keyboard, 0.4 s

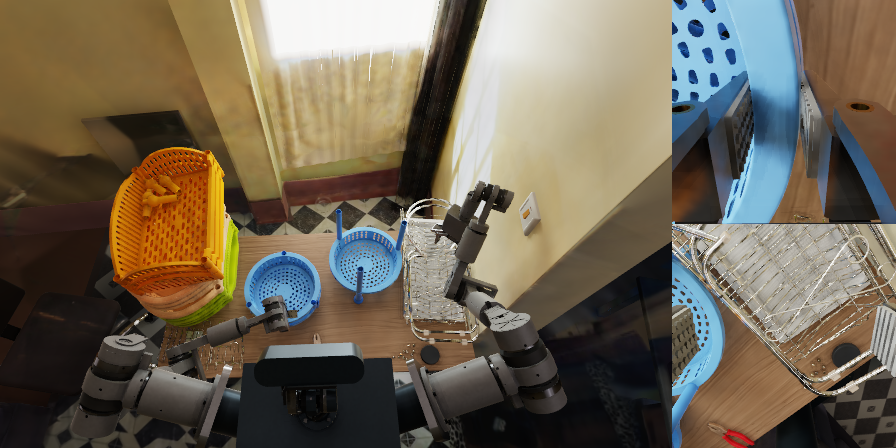R 344 1122 573, -1 100 -2, 74 0 -67, 81. L -223 1373 411, -1 99 12, 15 12 -98, 20. Camera 1464, -2 86 52, 100 3 0

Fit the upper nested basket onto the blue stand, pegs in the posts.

L> d1 r11 w1 x20
